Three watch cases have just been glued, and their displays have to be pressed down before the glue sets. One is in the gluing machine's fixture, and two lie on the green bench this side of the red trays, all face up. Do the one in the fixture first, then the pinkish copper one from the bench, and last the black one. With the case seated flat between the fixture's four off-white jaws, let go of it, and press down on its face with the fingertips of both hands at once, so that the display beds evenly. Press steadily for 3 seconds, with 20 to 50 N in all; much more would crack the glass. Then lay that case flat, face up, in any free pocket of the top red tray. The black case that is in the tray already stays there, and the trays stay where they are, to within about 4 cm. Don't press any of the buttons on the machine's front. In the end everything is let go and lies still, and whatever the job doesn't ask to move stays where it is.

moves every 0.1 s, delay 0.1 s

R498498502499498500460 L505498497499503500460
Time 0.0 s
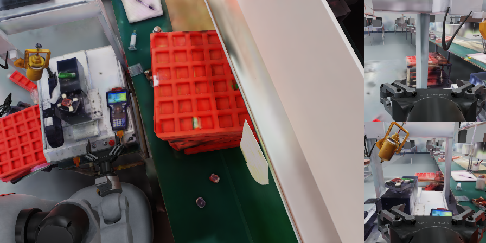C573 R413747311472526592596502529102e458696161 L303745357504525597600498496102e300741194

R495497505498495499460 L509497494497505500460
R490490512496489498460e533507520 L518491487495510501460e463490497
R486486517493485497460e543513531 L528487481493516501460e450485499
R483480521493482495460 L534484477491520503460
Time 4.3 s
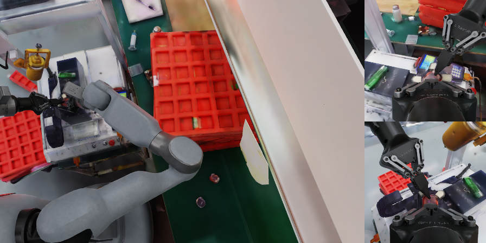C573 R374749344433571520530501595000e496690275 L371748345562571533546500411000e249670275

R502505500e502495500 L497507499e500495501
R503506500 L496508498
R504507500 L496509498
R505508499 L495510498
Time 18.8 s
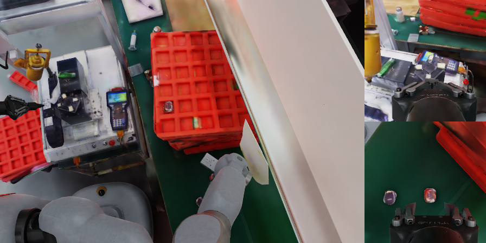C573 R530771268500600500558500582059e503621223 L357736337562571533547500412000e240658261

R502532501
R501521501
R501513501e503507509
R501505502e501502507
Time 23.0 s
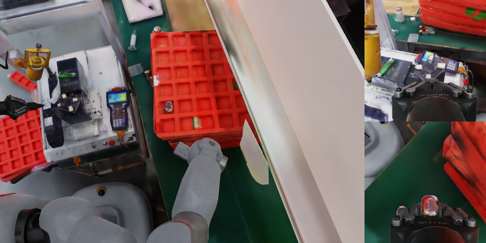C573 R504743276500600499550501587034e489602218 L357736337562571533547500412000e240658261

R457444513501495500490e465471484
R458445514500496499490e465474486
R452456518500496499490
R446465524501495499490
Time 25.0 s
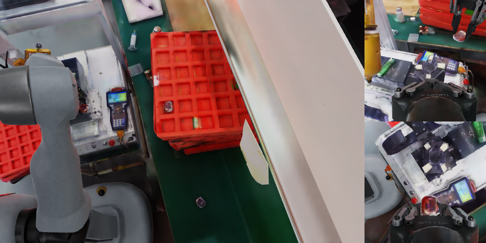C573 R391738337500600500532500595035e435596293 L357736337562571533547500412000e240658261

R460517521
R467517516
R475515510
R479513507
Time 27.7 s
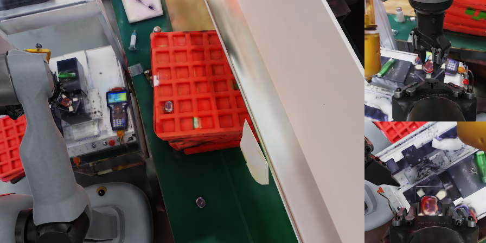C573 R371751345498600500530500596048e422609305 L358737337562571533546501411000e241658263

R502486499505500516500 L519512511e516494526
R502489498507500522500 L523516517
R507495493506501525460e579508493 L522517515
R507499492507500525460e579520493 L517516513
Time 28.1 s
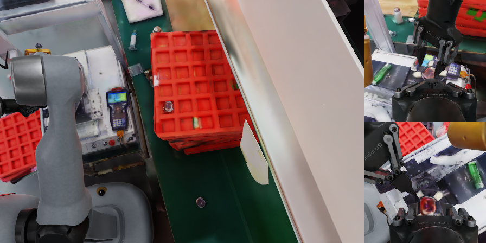C573 R371746346470595510529499596039e442609302 L367742342562571533546500411000e247657272

R506501491506500526461 L511512510
R506502491506500526480 L507510506e510497511
R507506494505501522495 L503508504e507494508
R506509494503501517500 L501507503
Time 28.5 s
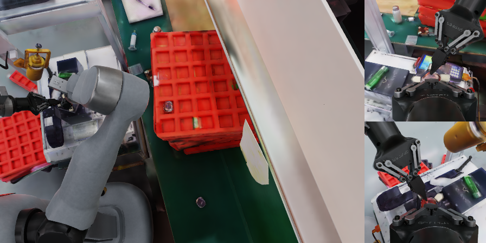C573 R373746345441579518529499596000e465617299 L371746344562571533546500411000e251658277

R504507497501500509500 L500505502
R503506499 L500504501
L499503500
L499502501
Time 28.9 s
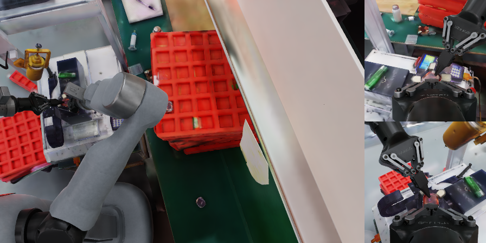C573 R374749344432571520530502595000e472624299 L371747345562571533546500411000e252658278

hold
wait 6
R501501500 L499502499
R501503499 L498504499
R502504499 L498505499
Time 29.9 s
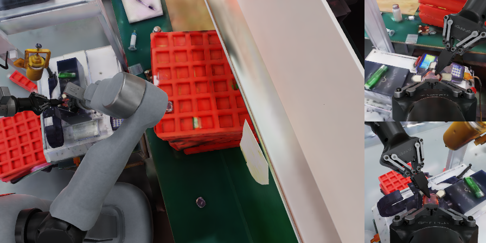C573 R374749344432571520529501596000e472625299 L371748345562571533546501411000e252658278

R503505499 L497505499
R504506499 L496506498
R505508498 L495507498
R506509498 L495508498
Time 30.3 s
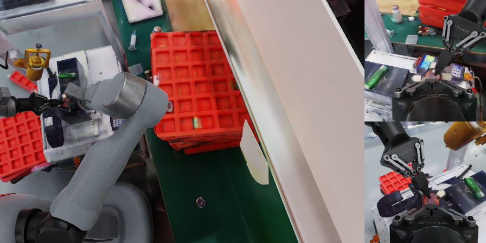C573 R374749344431570520529501596000e472625299 L371748345563570533546501411000e251658278

R506509498 L495509498
R506509498 L495509498
R506509498 L494509497
R506509498 L494510497
R506509498 L494510497
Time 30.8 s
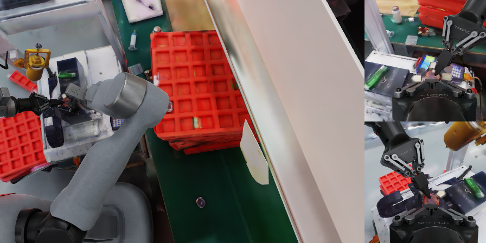C573 R373749344431569520528501596000e473625299 L371748345563570534546501411000e251659278

R506508498 L494510497
R506508498 L494510497
R506508498 L494510497
R505508498 L494510497
R505508498 L494510497
R505507498 L494510497
R505507498 L494510497
R505507498 L494510497
R505507498 L494510497
R505507498 L494510497
R505507498 L494510497
R505507498 L494510497
R505507498 L494510497
R505507498 L494510497
R505508498 L494510497
R505508498 L494510497
R505508498 L494510497
R505508498 L494510497
R506508498 L494510497
R506508498 L494510497
R505508498 L494511497
R505508498 L494511497
R506508498 L494510497
R506508498 L494510497
R506508498 L494510497
R506508498 L494510497
R506508498 L494510497
R506501498 L494506497
R506494498 L494503497
R502495499499501498540 L494493497
R496497502500501500540 L495484497
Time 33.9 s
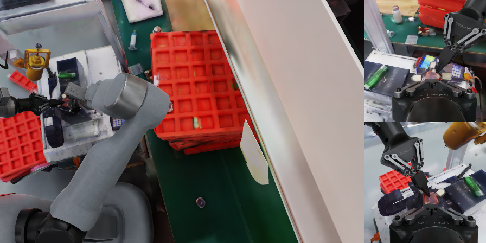C573 R375748344433571520529501596007e473624298 L369748344562571533546501411000e250658277

R492501502500500500540 L491477495
R490502503500500500523 L486476492
R494503502500500500510 L480482489e485484479
R498504500 L480485486e486485478
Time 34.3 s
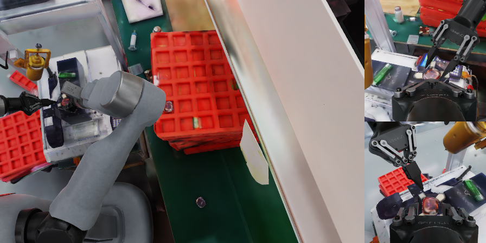C573 R372748345432571520529500596047e471624300 L365741342562571533547500412000e247654272

R501507500 L482489487
R500509500 L486491490
R501508500 L491493493
R500505500 L494495496
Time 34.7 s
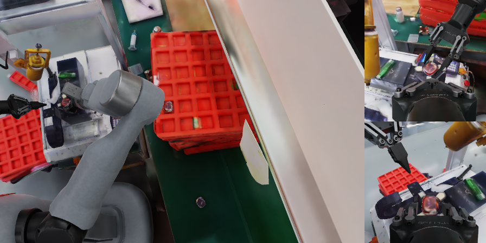C573 R371750345432571520529501596048e470626301 L358737338562571533547500412000e242651265

R500502500 L497498497
L499499499e501494500
R500500500500501500460 Le501494501
R500500500500501500460
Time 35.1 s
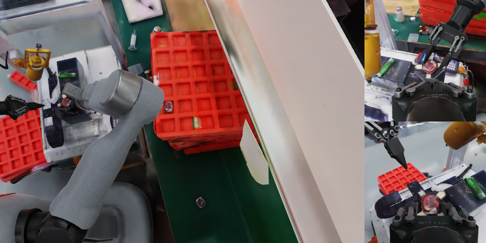C573 R371751345432571521530500596039e470626301 L357736337562571533546500411000e241650263

R500501499499500500461
R501501499500500500465
R501500500500500500465
R500500500500500500466
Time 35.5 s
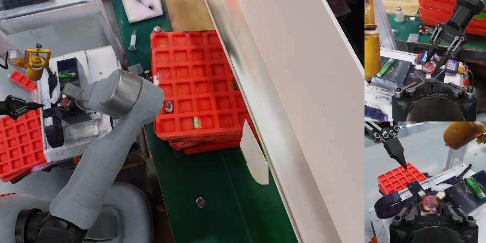C573 R371751345432571521530500596035e470626301 L357736337562571533546500411000e242649264

R500496500
R500492500
R502482500
R504474500500501499490
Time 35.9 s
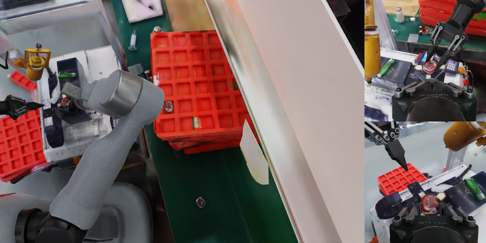C573 R372748345432571520529501596035e472624298 L357736337562571533547500411000e242648264

R519471502499505497490 Le503491502
R532472501499507496490e527483466 Le503490502
R549474502498511494490e534485456
R558475502497514492490
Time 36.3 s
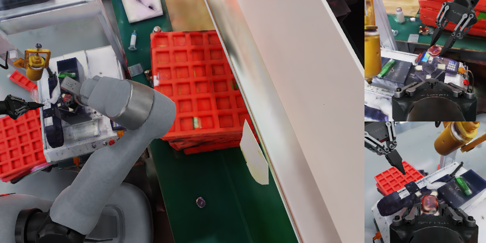C573 R384737345440576525539501592035e479617287 L357736337562571533547500411000e242647264

R562474503497515492490
R563474502496515493490
R564474503496515493490e523492450
R564474504496515493490e516490454 Le503491502
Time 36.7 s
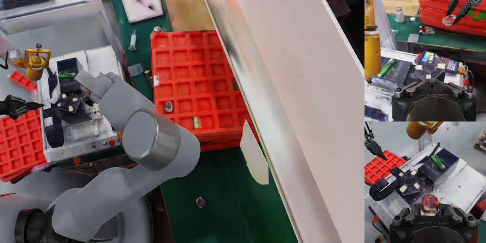C573 R407729346453583530556501583035e488611270 L357736337562571533547500411000e242647264

R563475504496516495490 Le503491502
R566477505497517495490
R568482504500520498490
R568486503502523501490e497485460
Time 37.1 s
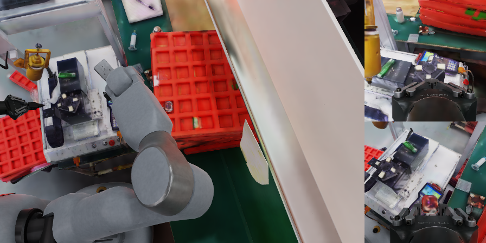C573 R436719347469588536576500565035e493607250 L357736337562571533546500411000e243645265

R567493501505525504490e496486460
R570496501508526503490
R562502497510526505490
R555504497512525505490 Le503493502
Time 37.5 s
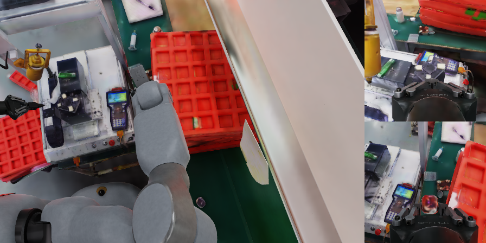C573 R463717348481581555594500533035e494605235 L357736337562571533547500411000e243644265

R542507496511521504490 Le503493502
R532507496509517502490
R519506497506511501490
R512504497503506501490
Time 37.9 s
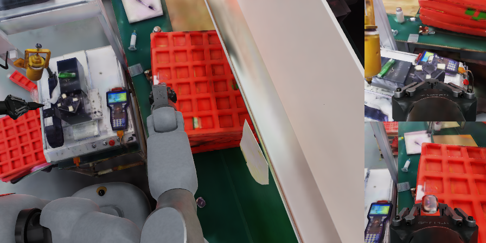C573 R477719348494572569600500509035e495607227 L357736337562571533546500411000e244643265

R506502499501503501490
R503501500
hold
hold
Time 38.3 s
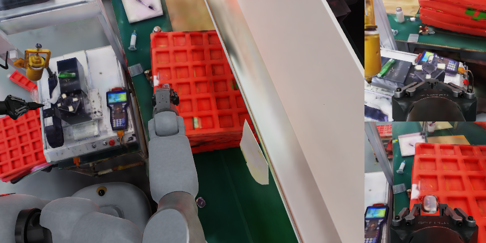C573 R478719348495571570600501507035e496608226 L357736337562571533547500411000e244643265

hold
R501502503
R502504506501499500490
R503508506
R503512504
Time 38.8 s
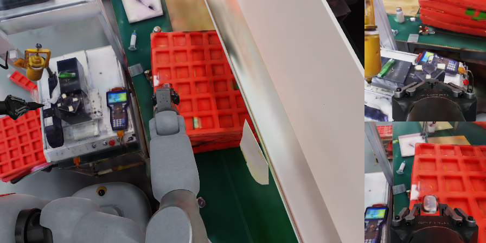C573 R478720349494571570600501507035e497609227 L357736337562571533547500411000e244643265

R502514501
R501514500
R501512500
R501510499
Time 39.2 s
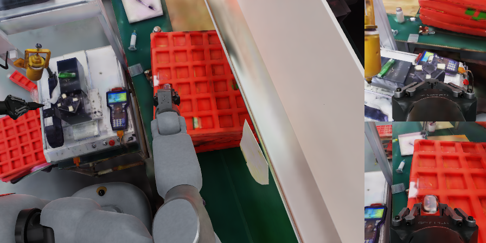C573 R479725350494571571600501508035e499612230 L357736337562571533547500411000e244643265

R501507499
R501505499
R501503500
R502501500
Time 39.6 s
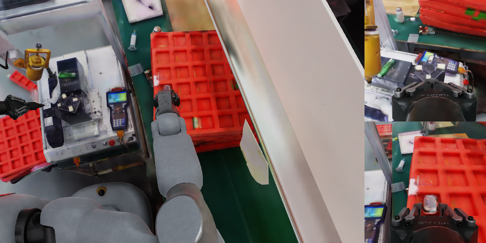C573 R479727350494571570600501508035e500613231 L357736337562571533547500411000e244643265

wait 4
R500501499499500500514
R500500499499500500505
R500496499
R501493500
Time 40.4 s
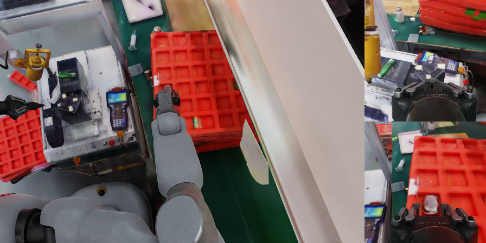C573 R479727349494571570600501508040e499612230 L357736337562571533547500411000e244643265

R500481500500500500505
R499471501501500500505
R502471489500498499519
R505478475498496500516
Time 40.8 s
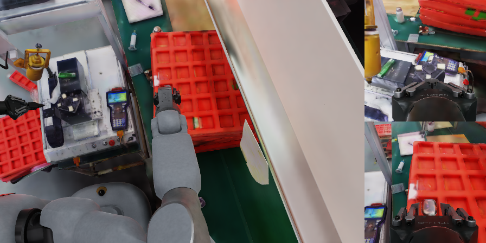C573 R479719348493572569600501509048e494607225 L357736337562571533547500411000e244643265

R513490454496494499511
R518498441495492498500
R520503434493493499500
R520502434493493499500
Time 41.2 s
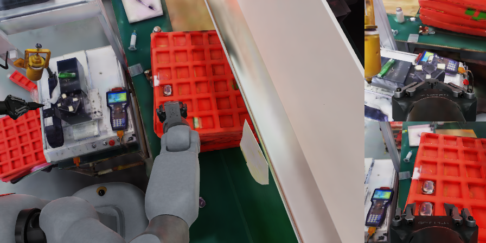C573 R485717326486577563598501520058e483597215 L357736337562571533547500411000e244643265

R521502434494493498500
R522502434494493498500
R521503434494493498500
R522503435494493497500
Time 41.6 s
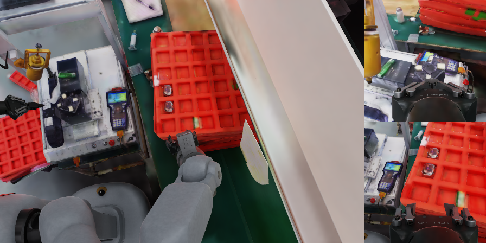C573 R491718302481582554595501532058e474592208 L357736337562571533547500411000e244643265

R522511437494493497500
R523518439494493497500
R522530444495493498500
R522538449495493498500
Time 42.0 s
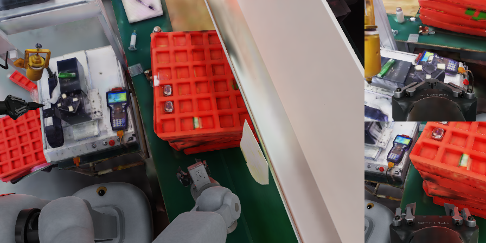C573 R499724276479587544590500543058e471591204 L357736337562571533547500411000e244643265

R520547455495493498500
R520551460495493498500
R518553462495493498500e536526516
R519553462495494497500e534528516
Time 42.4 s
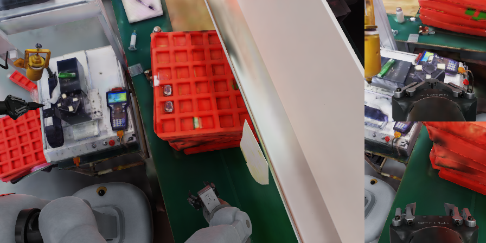C573 R507743258478591535585500553058e482599207 L357736337562571533547500411000e244643265

R518554463495494498500
R517555466496494498500
R513551477498496498500
R507547485498498499500
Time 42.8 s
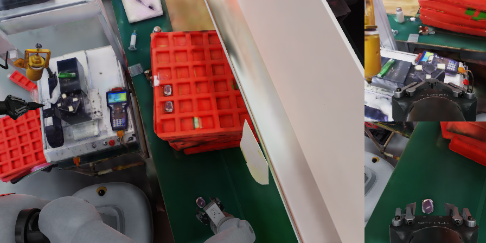C573 R515767242479594527579500561058e496613213 L357736337562571533547500411000e244643265

R503538494
R501532498
R501521500
R499513501
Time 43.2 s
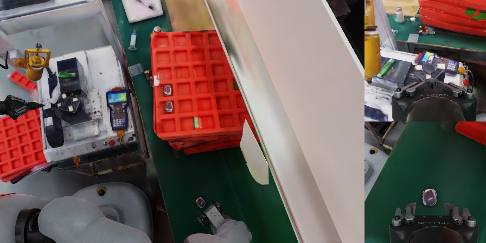C573 R516779240479594526579500561058e503622217 L357736337562571533547500411000e244643265

R500505501
R500502502
hold
R500500502
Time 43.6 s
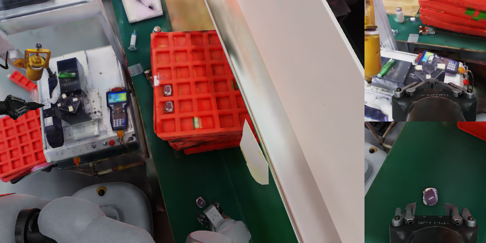C573 R516782240479594526579501562058e504625218 L357736337562571533547500411000e244643265

R499500502
R499500502
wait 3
R497506504501500500495
R495511507500500500495
R493515507
R495517508
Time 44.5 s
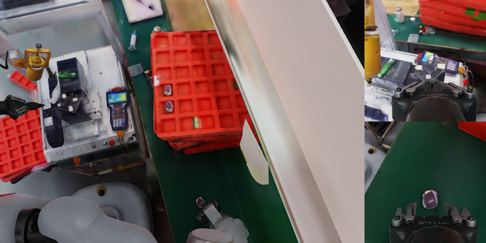C573 R514785242479594526579500562054e506628219 L357736337562571533547500411000e244643265

R496516506
R499513502
R501508500
R501506500
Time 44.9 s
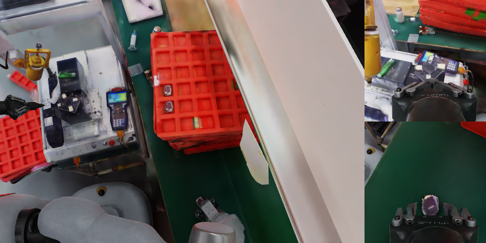C573 R513790245479594526579501562054e507631221 L357736337562571533547500411000e244643265

R501503499
R501501499
R501501499500501500460
R501501499500501500460
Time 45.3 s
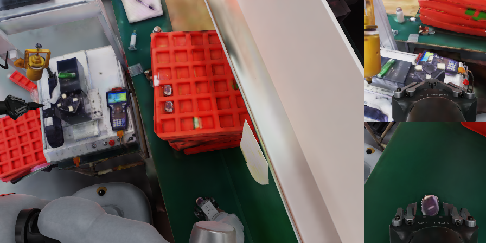C573 R513791245479594527579500561045e508632222 L357736337562571533547500411000e244643265

R502502499500500499460
R502500499500500499466
R501499498499500500465
R501499498499500500465
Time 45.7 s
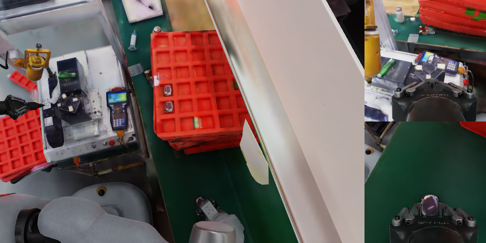C573 R513790244479594527579500561035e508632221 L357736337562571533547500411000e244643265

R501494500
R502488499
R500475501
R499464503
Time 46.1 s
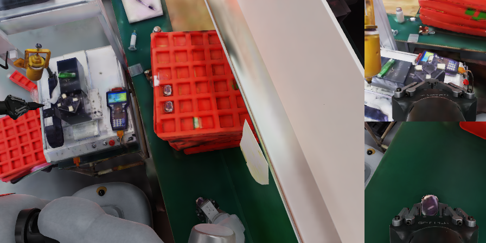C573 R513786244479594526579501561035e505627219 L357736337562571533547500411000e244643265

R492453512500495499490
R485448520500491499490
R478444531501489500490
R475443534501487500490
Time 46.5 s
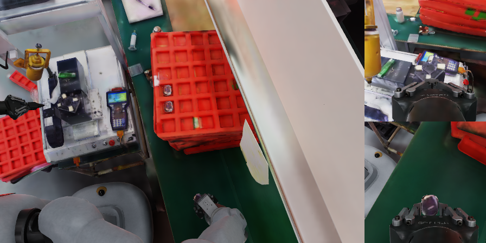C573 R507765251476594524572501569035e496612214 L357736337562571533547500411000e244643265

R473443536501486500490e470461502
R473444535501486500490e470463506
R473444534500486499490
R474443534500486499490
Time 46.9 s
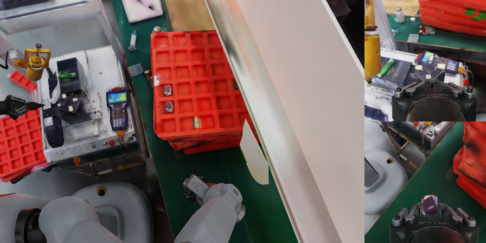C573 R497743265472594519558501582035e484599213 L357736337562571533547500411000e244643265

R473444536500486499490
R473446536501487499490
R465456538501488499490
R458465540500489499490e483485513
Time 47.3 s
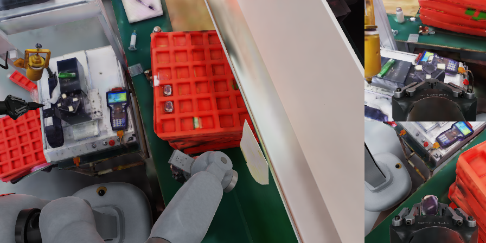C573 R485721279469594515543500590035e475590214 L357736337562571533547500411000e244643265

R447483539500492500490e491489521
R443498537500494499490
R438509533499496500490
R438514533499497500490
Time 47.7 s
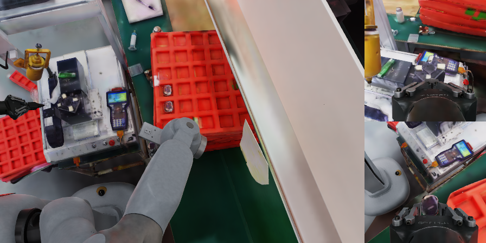C573 R463718296469594513536499593035e473587223 L357736337562571533547500411000e244643265

R438516532499497500490
R437516532499497501490
R438516531499497501490
R439517531e514517555
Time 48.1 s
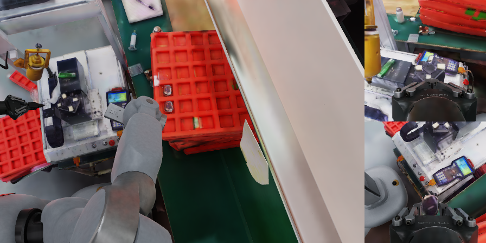C573 R439724310468594512534500594035e477590241 L357736337562571533547500411000e244643265

R438516532e509519560
R438515534500497501490
R439516534500497500490
R440517534
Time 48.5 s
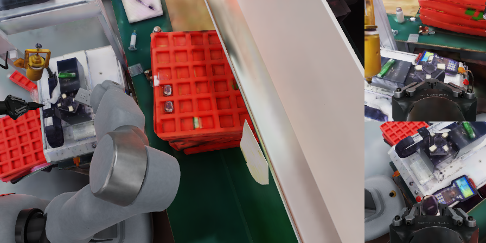C573 R417730322468594511533500594035e478596261 L357736337562571533547500411000e244643265

R440517534500497500490
R440517534e462516558
R445517531
R448517528
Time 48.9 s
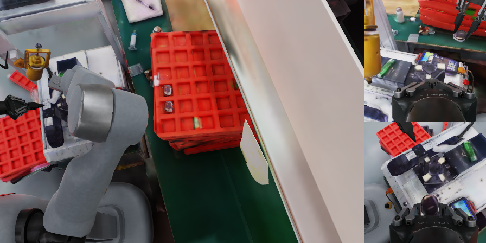C573 R391737337467594510531500595035e463601287 L357736337562571533547500411000e244643265

R459518521
R467517516
R476516510
R480514507
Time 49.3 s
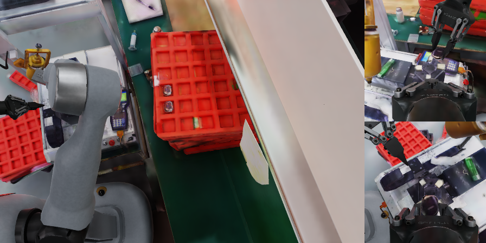C573 R378743343467594510531500595035e452606298 L357736337562571533547500411000e244643265

R487510504
R491506503
R496503502
R498501501
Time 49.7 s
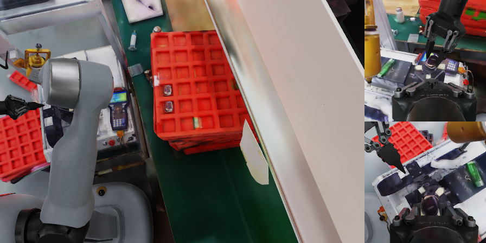C573 R373747345468594510530500595035e448609302 L357736337562571533547500411000e244643265

hold
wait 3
R497502500
R495505500
R496507501
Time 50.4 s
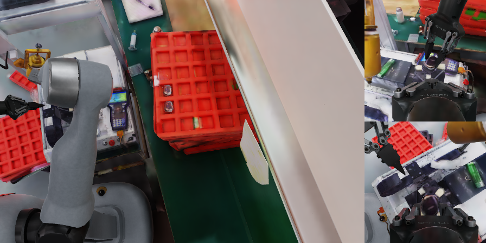C573 R373747345468594510530500595035e447610302 L357736337562571533547500411000e244643265

R498507501
R500504501
R500504500
R500505500
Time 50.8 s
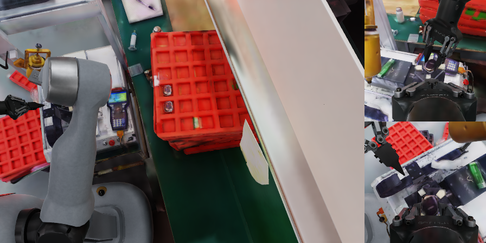C573 R372749345467594510531500595035e446611304 L357736337562571533547500411000e244643265

R501505500
R501504500
R501503501
R502502500e504504502
